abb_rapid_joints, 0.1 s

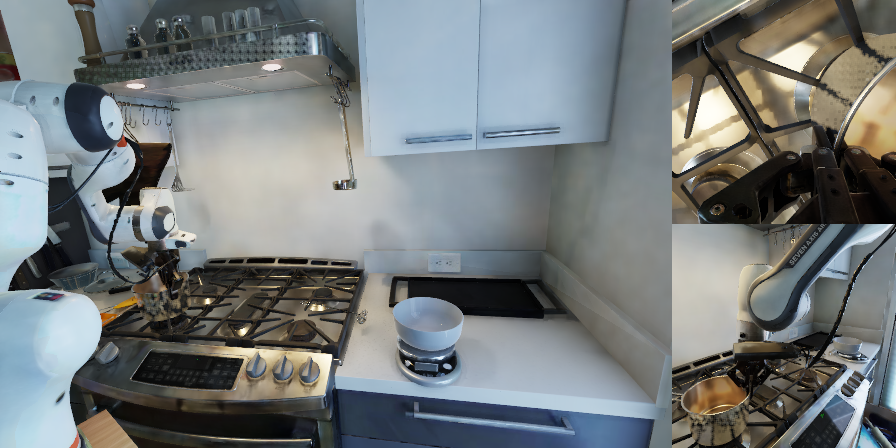R joints 39 19 8 -120 1 145 47, 404 451 124, 1 10 -99, 4 99 10, 6. Camera -2 -563 566, 75 61 -25, 61 -79 -7
MoveAbsJ [38.8,19.2,8.4,-120.1,1.0,145.3,46.7], vmax, fine, tool0;
g_MoveTo 5.6;

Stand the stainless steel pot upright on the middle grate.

MoveAbsJ [37.3,15.6,8.5,-119.9,1.9,141.5,45.2], vmax, fine, tool0;
g_MoveTo 0.0;
